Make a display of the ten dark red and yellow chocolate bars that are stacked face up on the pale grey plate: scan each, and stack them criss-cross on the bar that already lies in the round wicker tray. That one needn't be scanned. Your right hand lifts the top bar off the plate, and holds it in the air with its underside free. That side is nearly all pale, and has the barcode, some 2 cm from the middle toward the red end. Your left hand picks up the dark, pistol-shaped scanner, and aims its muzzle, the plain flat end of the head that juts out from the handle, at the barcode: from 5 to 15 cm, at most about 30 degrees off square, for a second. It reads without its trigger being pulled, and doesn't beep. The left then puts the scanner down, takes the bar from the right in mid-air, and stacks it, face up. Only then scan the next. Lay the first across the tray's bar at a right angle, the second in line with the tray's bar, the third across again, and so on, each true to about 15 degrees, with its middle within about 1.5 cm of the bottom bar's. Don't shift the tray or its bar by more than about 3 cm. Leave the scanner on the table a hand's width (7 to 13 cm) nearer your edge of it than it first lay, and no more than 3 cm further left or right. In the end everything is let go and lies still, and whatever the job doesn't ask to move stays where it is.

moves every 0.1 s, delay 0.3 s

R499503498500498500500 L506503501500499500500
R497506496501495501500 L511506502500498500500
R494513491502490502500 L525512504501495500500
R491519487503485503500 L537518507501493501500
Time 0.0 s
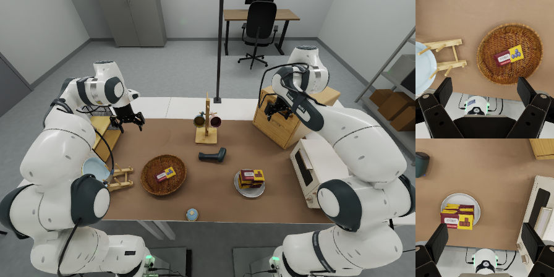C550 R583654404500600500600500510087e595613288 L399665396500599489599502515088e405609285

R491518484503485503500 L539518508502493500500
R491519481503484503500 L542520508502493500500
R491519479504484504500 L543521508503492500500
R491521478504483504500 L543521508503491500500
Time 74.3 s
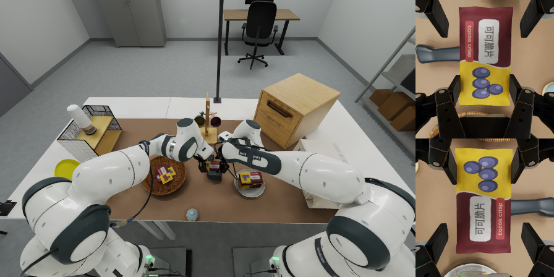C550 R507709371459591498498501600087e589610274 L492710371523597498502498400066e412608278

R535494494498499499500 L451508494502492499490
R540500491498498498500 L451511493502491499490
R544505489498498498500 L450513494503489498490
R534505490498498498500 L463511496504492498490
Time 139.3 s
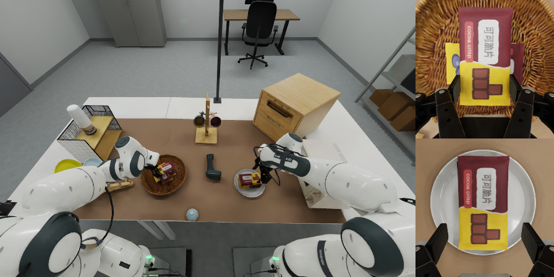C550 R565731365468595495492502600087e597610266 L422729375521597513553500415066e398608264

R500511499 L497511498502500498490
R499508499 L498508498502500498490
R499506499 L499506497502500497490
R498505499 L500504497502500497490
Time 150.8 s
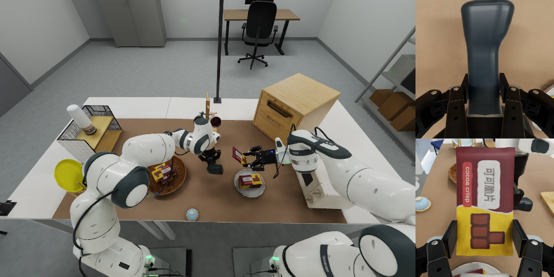C550 R542696372409540513514500599066e605610259 L502731393521597494597479509043e424621309

L511461496493504480490
L510467496495504484490
L510476496496504489490
L510481496497504491490
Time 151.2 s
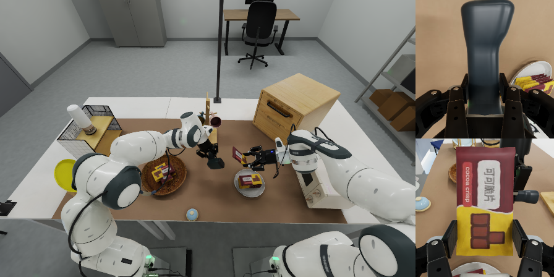C550 R542696372409540513514500599066e605610259 L503721394542590487591459512043e420618307

L509485496498504493490
L508486497498504494490
L507486497498504495490
L507486497498504495490
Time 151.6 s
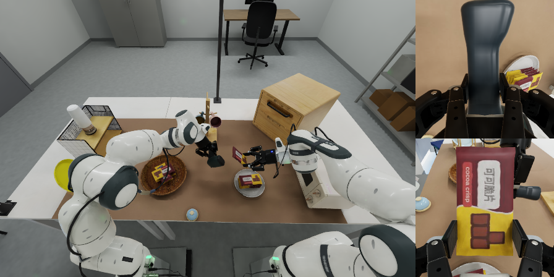C550 R542696372409540513514500599066e605610259 L504718393547587486588455513043e419618306

L506487499499503496490
L504490501499502497490
L503494502
L502498501
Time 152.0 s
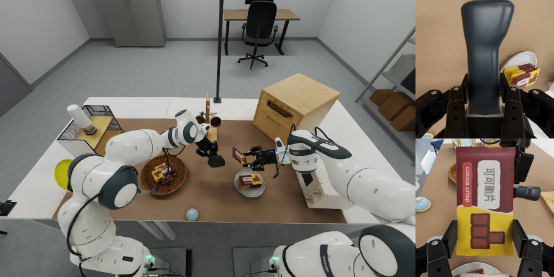C550 R542696372409540513514500599066e605610259 L505716392549586484587452511043e418617306

hold
L501502501
L501503501
L501503501
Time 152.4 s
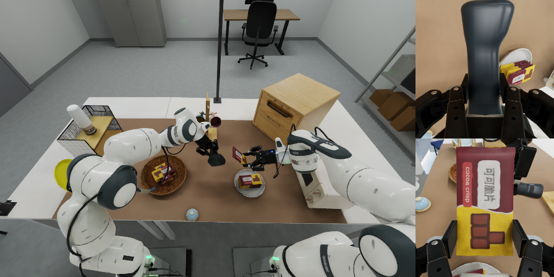C550 R542696372409540513514500599066e605610259 L506714392550585483587451510043e418617306

L501503501
L501502501
L501502501
hold
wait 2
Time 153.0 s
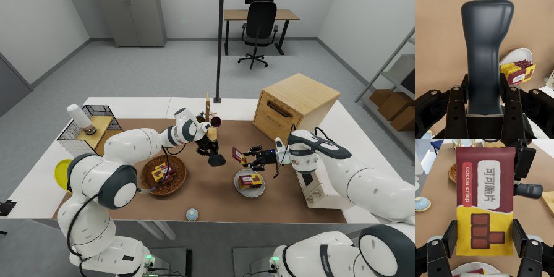C550 R542696372409540513514500599066e605610259 L506715392550585482587451511043e418618306

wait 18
L499504501501500503490
L499508501502500505490
L498520501504500512490
L496529502505500519490
L496537502506500524490
L497540503507499525490
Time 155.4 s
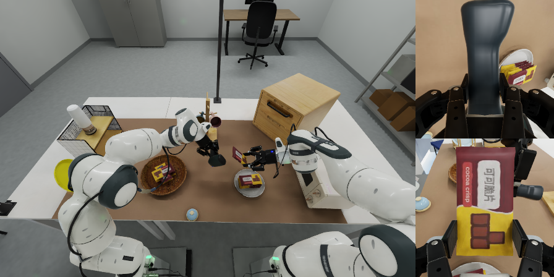C550 R542696372409540513514500599066e605610259 L506717393547587484588454509043e419618307

L497541505508499526490
L496542506508499526490
L496540507507499524490
L496539508507499521490
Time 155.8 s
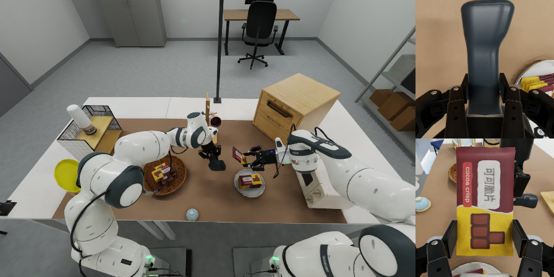C550 R542696372409540513514500599066e605610259 L505728392524596490597476506043e424621309

L495537508505499515490
L494535507503499510490
L494523507502499506524
L494512508501499504524
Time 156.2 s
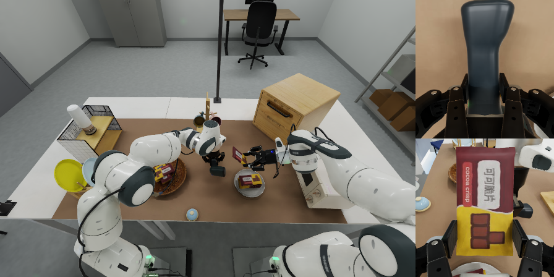C550 R542696372409540513514500599066e605610259 L506740392503600498600497505042e430625313

L494502507501500503524
L495498506502500502517
L494499503501500503505
L493501501
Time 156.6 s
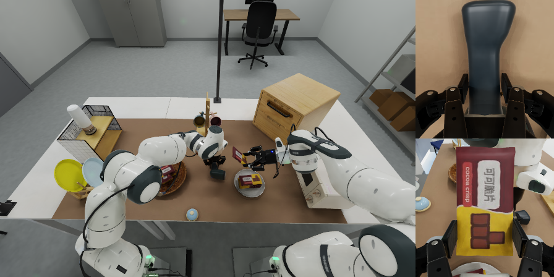C550 R542696372409540513514500599066e605610259 L506746393500600498600500506061e433628315

L494501500
L495501499
L496501498
L497500498
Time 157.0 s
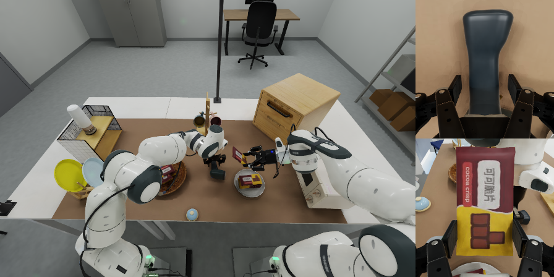C550 R542696372409540513514500599066e605610259 L505746394499600500600501506066e433628315

L499500498
hold
R500501499500499497490 L500491499500500500522
R499502499499499495490 L500483500500500500522
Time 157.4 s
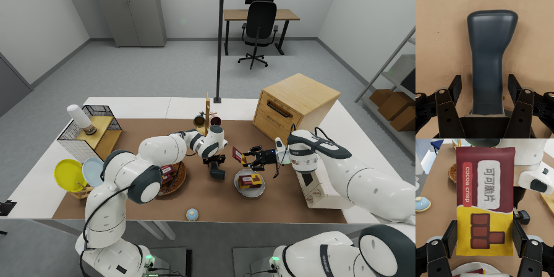C550 R542696372409540513514500599066e605610259 L504746394498600499600502506066e433628315

R499504498499498490490 L499469500500501499520
R500506499499497486490 L498456498500502499508
R501507501500498485490 L497453496
R501509502500498482490 L491450491500508498500
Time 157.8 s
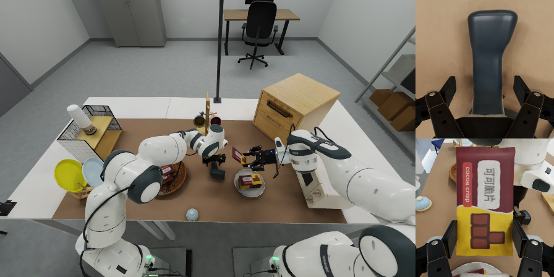C550 R541696371410542511512500599066e604610259 L504744394497600499600503506088e433627314

R501510503500498480490 L487452486500514497500
R501509503500498483490 L486462485500514496500
R500509504501498482490 L480466480499518495500
R501510504501498481490 L474467475499522495500
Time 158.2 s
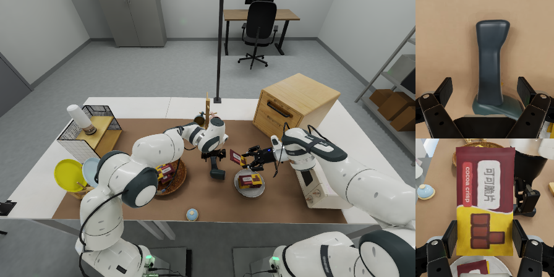C550 R541698370417556507508500600066e603610257 L503730395496600502600504502087e431624310

R502509504501498484490 L476475476499519495500
R501508505501498483490 L474472475500521495500
R501509505501498481490 L472469473501523495500
R501508506501499483490 L477475476500520495500
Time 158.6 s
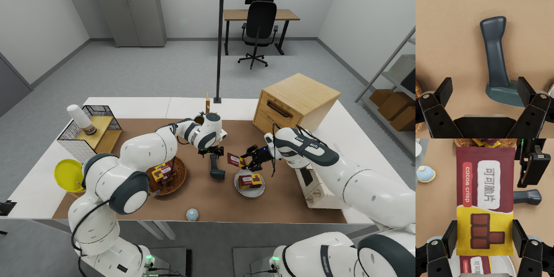C550 R540700369428569503504500600066e602610257 L498721393499600503599502486087e426618303

R499509506501498483490 L474472475501521495500
R500510507501497481490 L473471474501523495500
R501509508501498484490 L477477477501520496500
R493509509501498485490 L478476476501522496500
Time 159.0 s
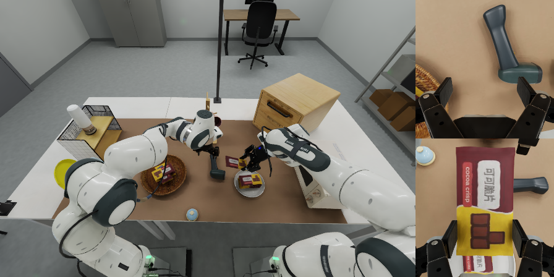C550 R540702368440580500501501600066e600610257 L492712389502600504595499467087e421613295

R487510510501498486490 L479477475501525495500
R475511511501499489490 L486482476501528494500
R464512512501499492490 L491487478502529494500
R456512513501500496490 L497493479502530494500
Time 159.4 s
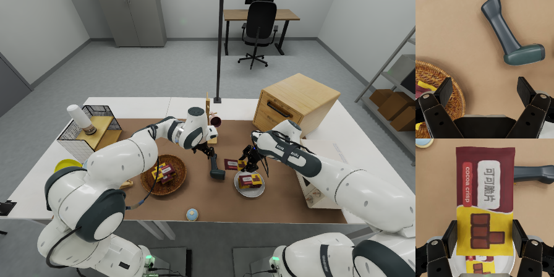C550 R538703367454589498498502600066e597610258 L486704385506600505584498446087e417610285

R451512513 L501497480502530494500
R448512513 L504499482503530494500
R446511513 L505499483503530494500
R447510512 L507499484504531494500
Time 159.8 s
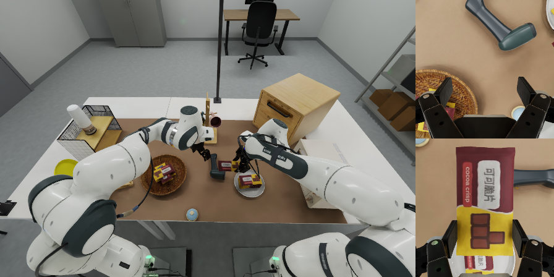C550 R529705368458591497498502600066e595610262 L485700381510599504568496427087e415609280

R449510512 L508499485504531493500
R459508511 L508499485504530493500
R467507511 L508499485504530493500
R478506511 L507500486504529493500
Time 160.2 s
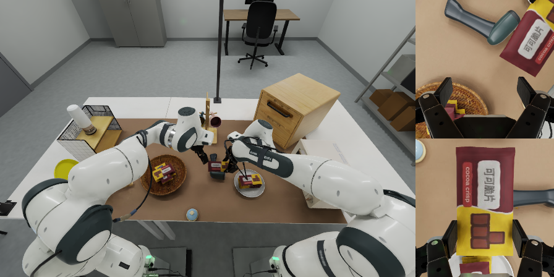C550 R515708368459591497498502600066e592610268 L487700377514599502544495410087e414608278

R486504510 L508501486504528493500
R491503509 L507509488503522494500
R493503508 L507516491503516495500
R493503507 L505516494502511495500
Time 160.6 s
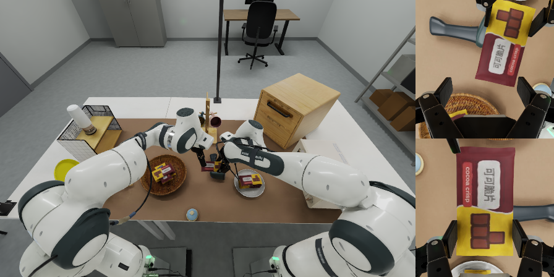C550 R508709369458591496498503600066e590610273 L489699374518598499517496401087e413608276

R494503507 L505517496502507495500
R494503506 L505516499502504496500
R496503504 L505516500502503496500
R498502503 L506516501502502496500
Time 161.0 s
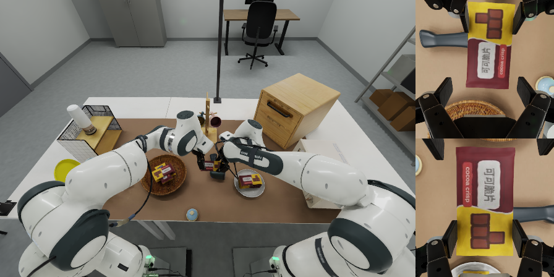C550 R508709370458591497498502600066e589610274 L490702372519598497504497400087e413608276

L506516501501502496500
L506515501501502496500
L505513501501502496500
L505511501502502496500
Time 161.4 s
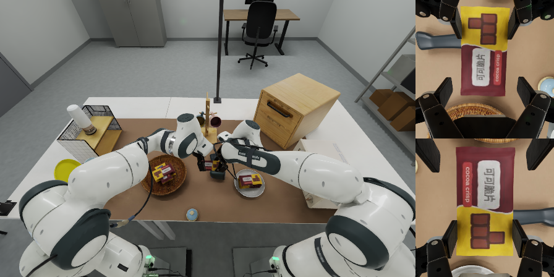C550 R506710372459591498498501600066e589611275 L491705371519598498504497400087e413608277

R501499498 L505509500502502496500
R501499498 L505507500502502496500
R501499498 L504506500501502497500
R501499498 L504505500501501497500
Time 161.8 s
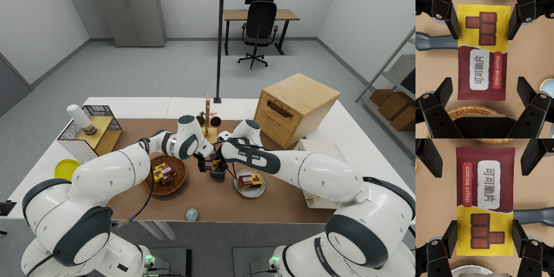C550 R506710372459591498499501600066e589611275 L491707372520598498503497400087e414608278

L502505500501501497500
L501503500
hold
hold
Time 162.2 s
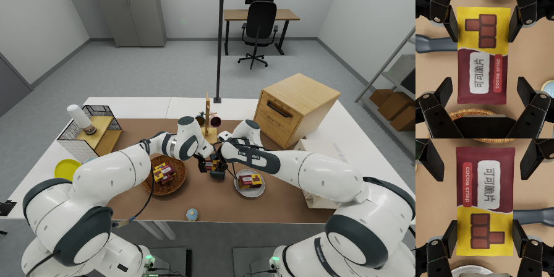C550 R506710372459591498498501600066e589611275 L492708372522598498502498400087e414608278

hold
hold
hold
R501500498
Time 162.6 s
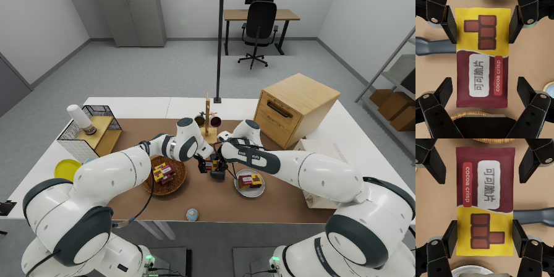C550 R506710372459591498498501600066e589611275 L493709371523597498502498400087e414608278

R501501498
R501501498
R501501498
R501501499
hold
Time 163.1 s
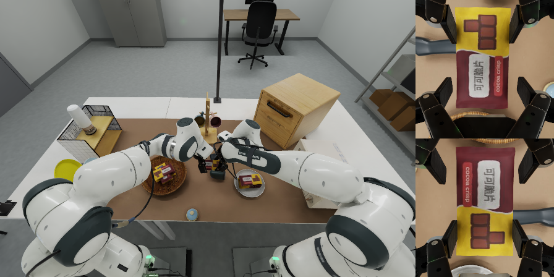C550 R506709372459591498498501600066e589611275 L493709372523597499502498400087e414608277

hold
hold
L500501499500500500460
L500501499500500500460
L500501499500500500460
